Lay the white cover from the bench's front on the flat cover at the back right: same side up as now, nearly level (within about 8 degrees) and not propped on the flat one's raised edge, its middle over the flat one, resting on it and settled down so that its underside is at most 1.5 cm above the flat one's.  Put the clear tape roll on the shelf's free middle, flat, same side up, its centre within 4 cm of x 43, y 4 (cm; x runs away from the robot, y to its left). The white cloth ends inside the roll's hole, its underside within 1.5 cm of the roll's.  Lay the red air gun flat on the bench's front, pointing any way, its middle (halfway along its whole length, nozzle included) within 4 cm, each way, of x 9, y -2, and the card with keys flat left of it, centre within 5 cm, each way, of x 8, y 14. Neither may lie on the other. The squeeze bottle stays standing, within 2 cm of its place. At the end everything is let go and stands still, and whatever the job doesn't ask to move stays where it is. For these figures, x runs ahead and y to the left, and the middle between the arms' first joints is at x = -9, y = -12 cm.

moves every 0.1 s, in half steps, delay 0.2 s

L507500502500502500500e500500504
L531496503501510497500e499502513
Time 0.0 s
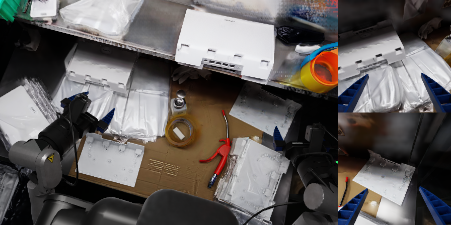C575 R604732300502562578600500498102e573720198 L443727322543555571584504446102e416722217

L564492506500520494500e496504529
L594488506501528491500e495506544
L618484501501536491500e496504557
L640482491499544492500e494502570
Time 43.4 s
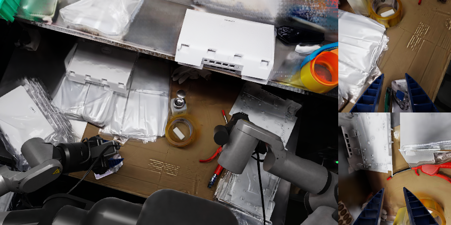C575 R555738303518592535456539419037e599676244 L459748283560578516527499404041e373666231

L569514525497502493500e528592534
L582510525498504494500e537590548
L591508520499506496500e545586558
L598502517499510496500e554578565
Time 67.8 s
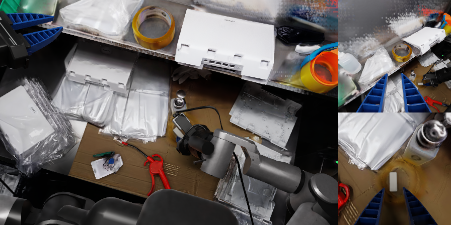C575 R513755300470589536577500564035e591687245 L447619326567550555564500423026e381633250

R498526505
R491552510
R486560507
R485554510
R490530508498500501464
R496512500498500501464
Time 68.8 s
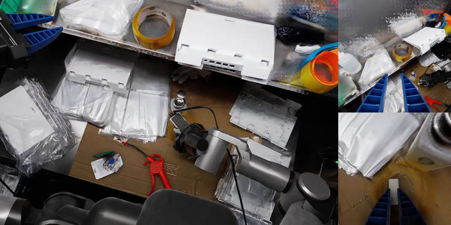C575 R511766304470588536577500564012e587692245 L447619326567550555564500423026e381633250

R499478492
R498452488
R495436491
R495436493
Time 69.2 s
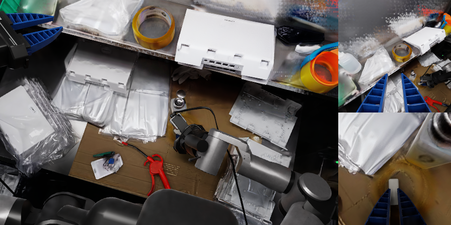C575 R511764302470589536577500564012e588691245 L447619326567550555564500423026e381633250

R497462497
R498486501
hold
hold
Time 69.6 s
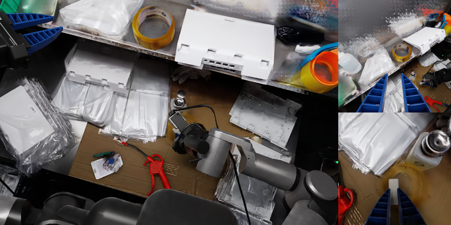C575 R510754301470588536577500564012e589688247 L447619326567550555564500423026e381633250

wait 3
R488456507501504502490
R475414514503510503490
R463388522510510505490
R462390518508508505490
R464390518508508504490
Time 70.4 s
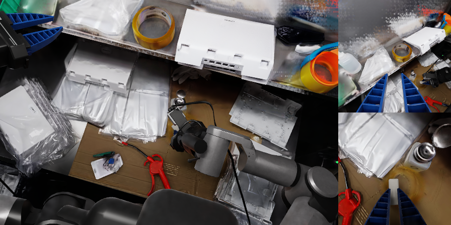C575 R508743302471588538580500559012e587684251 L447619326567550555564500423026e381633250

R465390520508510504490
R463390520508510505490
R463390520508510505490
R465392521508510504490
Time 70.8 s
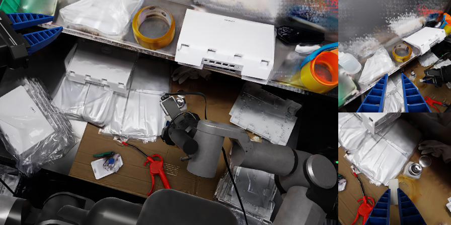C575 R502722305473585544585500553012e581675259 L447619326567550555564500423026e381633250

R466390523508510504490
R469390526508510504490e466406523
R469392526508512504490e470398516
R477392534511514502490
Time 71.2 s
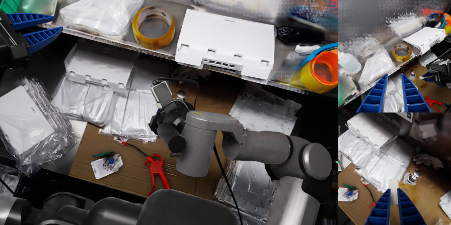C575 R496700309474583550589500546012e573662265 L447619326567550555564500423026e381633250

R477394534510512503490
R474394533508512504490e460410496
R475394535508514504490e459404488
R484394544509516501490
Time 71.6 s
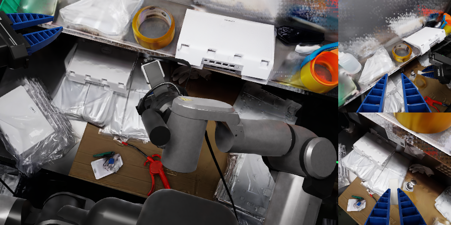C575 R491679315477580556593500537012e565645267 L447619326567550555564500423026e381633250

R486400548507516502490
R490414559507518502490
R499422573507518502490
R506444573504516500490
